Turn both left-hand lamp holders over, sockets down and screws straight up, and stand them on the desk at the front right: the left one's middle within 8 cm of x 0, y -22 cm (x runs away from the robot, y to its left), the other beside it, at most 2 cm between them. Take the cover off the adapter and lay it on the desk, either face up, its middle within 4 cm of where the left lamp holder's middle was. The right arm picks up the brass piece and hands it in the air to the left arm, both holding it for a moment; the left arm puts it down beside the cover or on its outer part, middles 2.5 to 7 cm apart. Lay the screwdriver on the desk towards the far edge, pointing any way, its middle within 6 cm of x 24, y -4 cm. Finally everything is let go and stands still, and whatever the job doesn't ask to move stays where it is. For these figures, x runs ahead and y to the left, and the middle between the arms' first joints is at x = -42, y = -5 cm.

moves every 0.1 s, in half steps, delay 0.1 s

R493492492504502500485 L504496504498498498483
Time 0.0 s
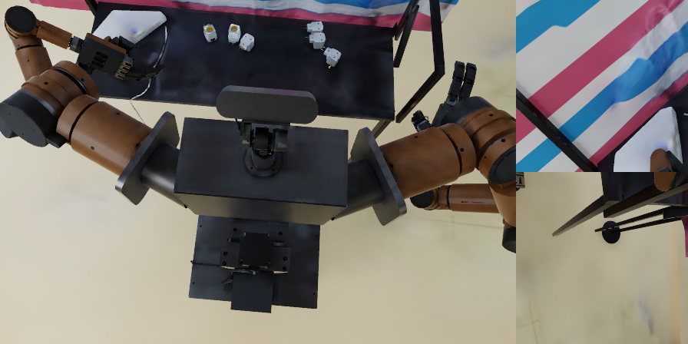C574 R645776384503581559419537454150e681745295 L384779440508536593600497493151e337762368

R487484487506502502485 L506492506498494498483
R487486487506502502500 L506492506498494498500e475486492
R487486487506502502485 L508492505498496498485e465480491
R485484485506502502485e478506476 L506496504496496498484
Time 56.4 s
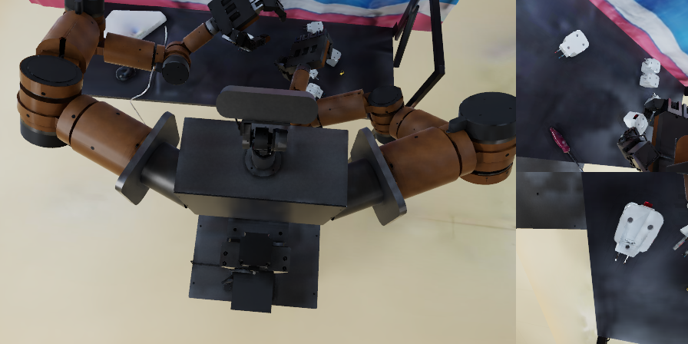C574 R547803432531594484429511430038e592747369 L509753439559581504543465583064e375729413

R498514496498504498500 L494514502510504505500
R498520494498506496500 L490518505517508507500
R498518494 L488520505521508506500
R499518492 L488520505521510506500
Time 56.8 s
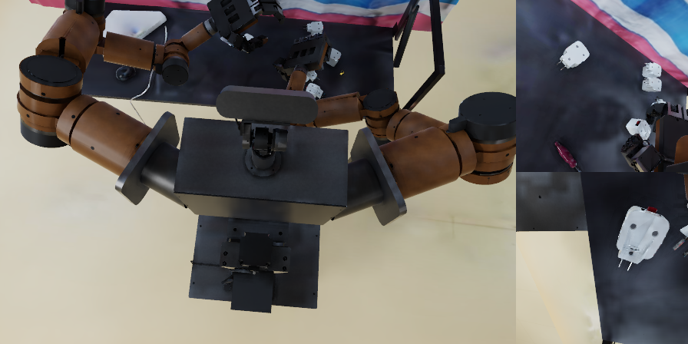C574 R547806431532593482427511432038e589747366 L507756440556582509547459578064e375729413

R502514494 L488522505521510508500
R502508496 L488522505523508508500
R502504498500500500532 L490522503521510506500
R500500500500500500532 L490522503519510509500
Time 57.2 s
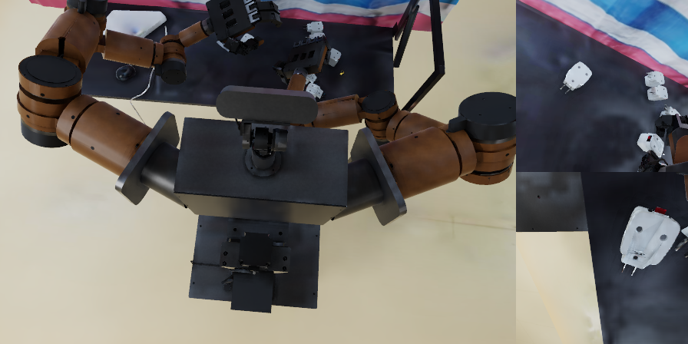C574 R547809430532593482427512432048e588747365 L505760441553583519555450567064e375727414

R500500500500500500509e499492510 L488522503521510508500e498504498
Re499490512 L488520503521510506500e500506498
L488524503521508508500
L488522501521510508500
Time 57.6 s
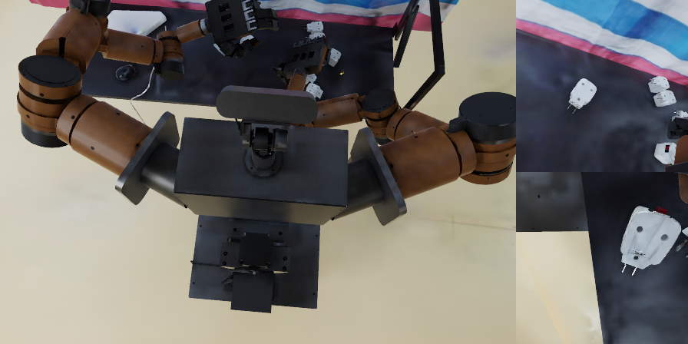C574 R547809430532593482427512432069e588746366 L502765442550582528562444555064e376727414

L488522503521510508494
L490524503521510508494
R500498500 L488524501519510509500
R500496500 L488524501519510509500
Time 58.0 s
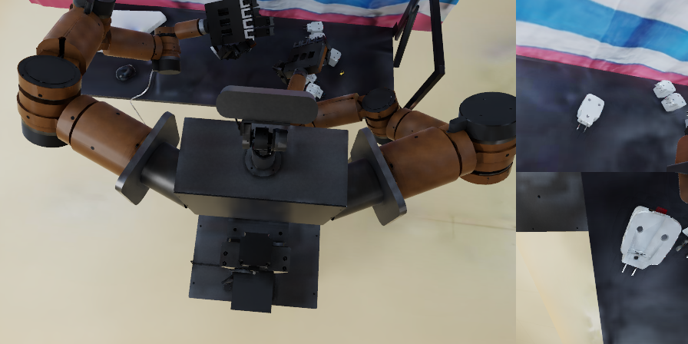C574 R547809430532593482427511432069e588746367 L500769443547580537569440541057e378726414

R498492500 L488522501521510508500
R498486498 L488524501521510508500
R498482498 L488524503519512509500e510510495
R498480498 L490524503519510509500e508510495
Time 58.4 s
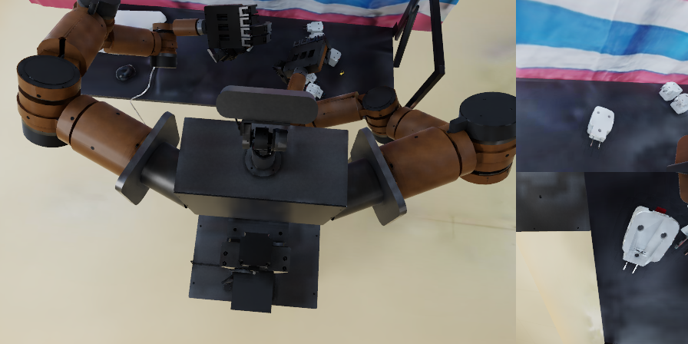C574 R546806429532593481427512432069e588745368 L497774444546576546575439527058e380725415

R498478500 L488526503521508508500
R498476500 L488526499521510508500
R496474502 L488524501519510509500
R494474504 L488524501519512509500
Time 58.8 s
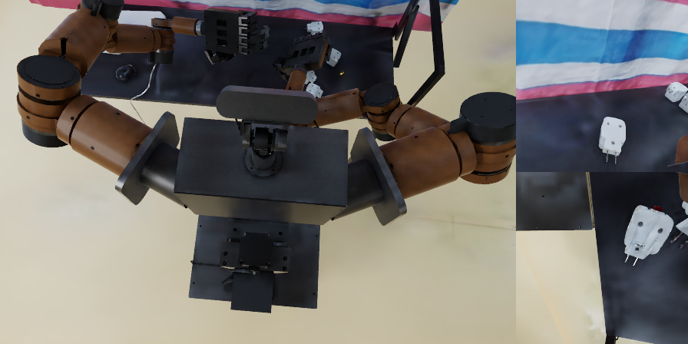C574 R546801429532593481427512432069e589743370 L495778445545571555579440512058e382726414

R492476505 L488524501521512508500
R492476505 L488526501519510511500
R492476507 L486526501519510511500
R490476507 L486524503521510508500
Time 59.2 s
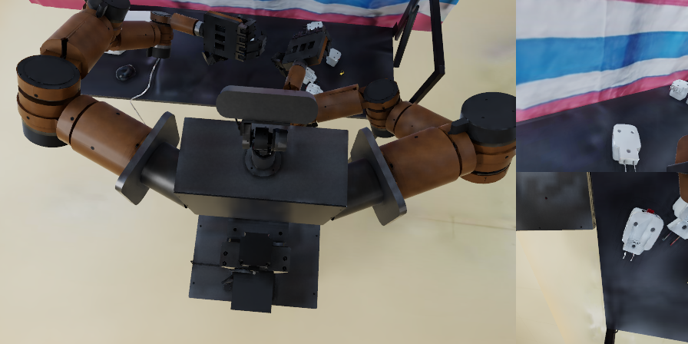C574 R545796431532593481427512432069e588741371 L492783446545564562583444497058e385726414

R490476507 L486526503519510509489e516484505
R492478507 L488526501519510511489e517482507
R494484504 L488526499521510510500
R496490502 L486524501519510509500
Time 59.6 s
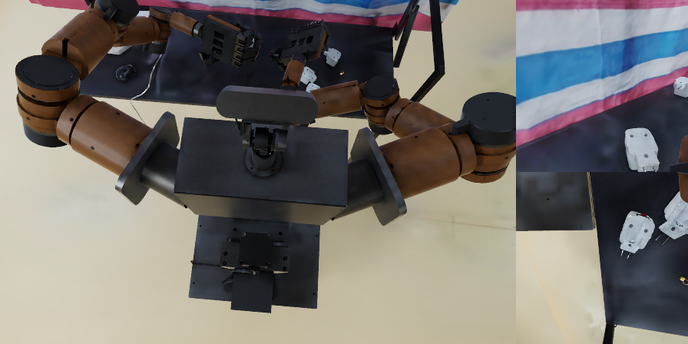C574 R543791432532593482427512432069e586738372 L490787447546556568585450483047e388724415

R498496500 L486526501519510511500
L486526501521510510500
L486526501519510509500
L486526503519510509500e510486505
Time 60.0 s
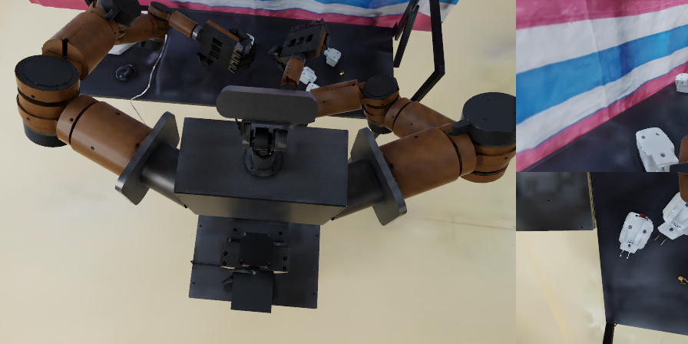C574 R542790432532593482427511432069e586738373 L488792448548548573586459470047e389723415

L490516501511506507500e509482507
L492516497509506507500
L490520501515508507500
L490516501511506507500
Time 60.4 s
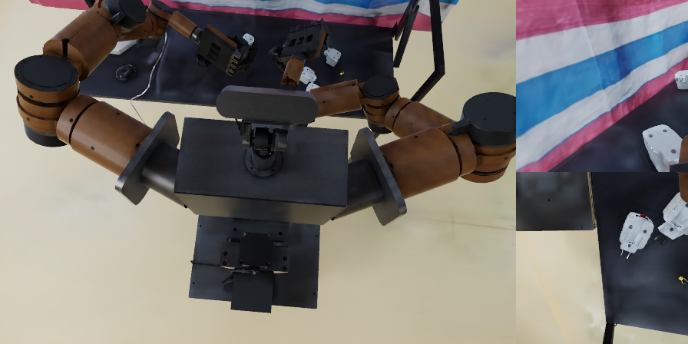C574 R542790432532593481427511432069e586738373 L486795449550542576586466462047e390721416

L490516499511504507500
L490516501513506507500
L490514501510506505500
L492512501508504505500
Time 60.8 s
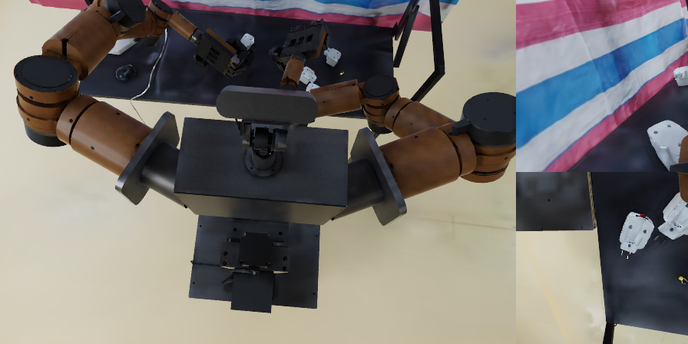C574 R542790432532593481427511432069e586738373 L485798449552537577586473456047e390719417

L492512501506504506500e510488503
Re502508494 L492512501506506506500e512488503
Re502508494 L492514497506506506500
L494512498508504503500
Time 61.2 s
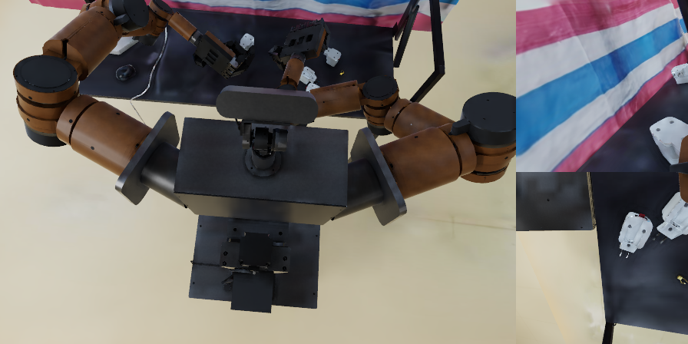C574 R542790432532593482427512432069e586738372 L483799450553534578585477452047e391718417

L494512500506504506500
L494508500504502504500
L494508498504502504500
L494508498504504504500
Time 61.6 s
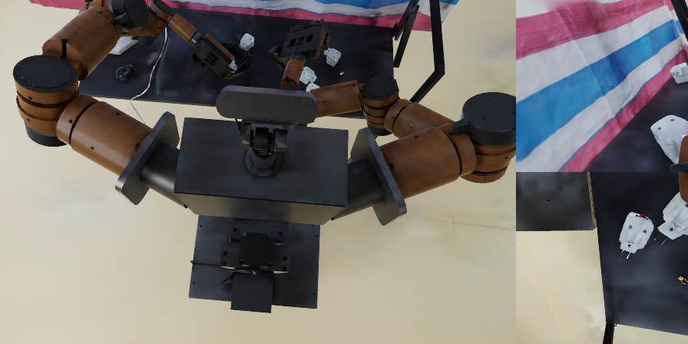C574 R542790432532593482427511432069e586739372 L483801450554531578584481450047e391717417

L494508500504504504500
L494510500
L494508498504502504500
L494508498504502504500e504488504
